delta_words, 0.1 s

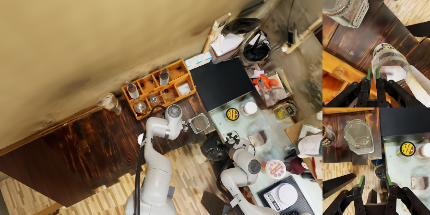R 387 1365 72, -17 90 41, 92 0 39, 53. L 64 1401 203, 0 100 0, -40 0 -92, 10. Camera 1552, 0 98 21, 100 0 0

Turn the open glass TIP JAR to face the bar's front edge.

R left 24 down 6 away 20 ccw 3 close 2 L right 9 up 2 near 7 tipnear 1 cw 15 close 10
